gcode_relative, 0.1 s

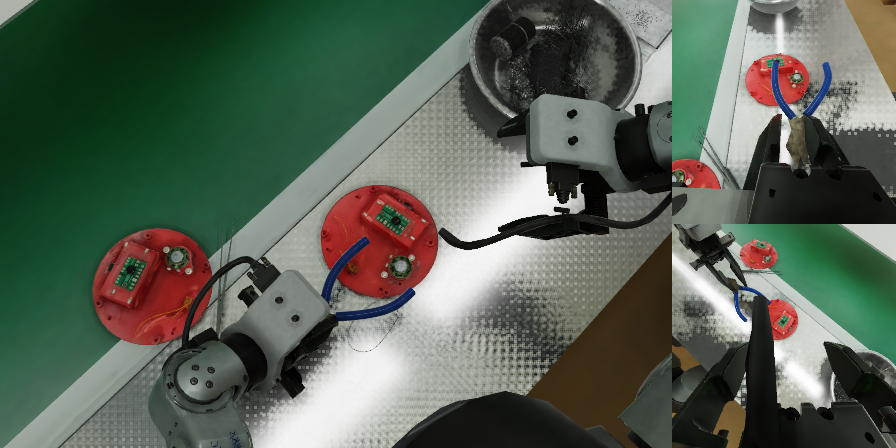R 192 -247 162, 53 44 -73, 68 -73 6, 82. L 236 -59 58, -3 -78 -62, -100 4 0, 23. Camera 126 24 729, 23 -22 -95, -68 -73 0

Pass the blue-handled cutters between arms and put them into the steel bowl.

T1 G91 G1 X2.2 Y2.9 Z-4.5 A-0.6 B0.4 C2.2 S81.8
T2 G91 G1 X0.2 Y-5.6 Z0.4 A-0.1 B-0.1 C-0.8 S0.0
